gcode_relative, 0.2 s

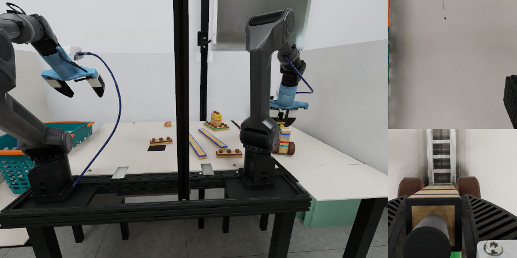R 237 -482 93, 33 -11 -94, -29 -96 1, 31. L 222 273 231, 67 -9 -74, -11 -99 3, 95. Camera -494 -54 318, 95 -8 -31, -9 -100 0

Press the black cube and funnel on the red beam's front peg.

T1 G91 G1 X-0.4 Y0.2 Z-0.5 A0.1 B0.1 C0.1 S0.3
T2 G91 G1 X0.0 Y0.0 Z0.0 A0.0 B0.0 C0.0 S95.5
